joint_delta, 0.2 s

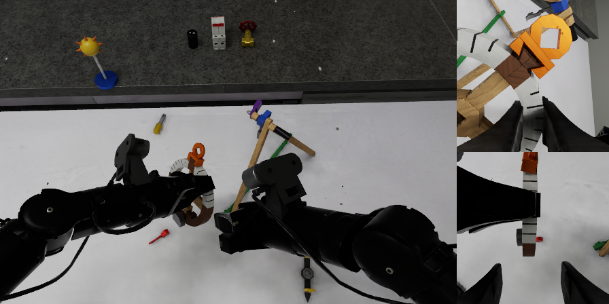R joints 40 71 -61 22 43 11, 232 -37 253, 39 63 -67, 43 -77 -47, 43. L joints -28 80 -54 -72 32 13, 286 10 245, 40 -76 -50, -6 -57 82, 14. Camera 91 -23 710, 48 -2 -88, -5 -100 0

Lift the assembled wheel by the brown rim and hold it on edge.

R508506503506489513501 L500500500502500500486
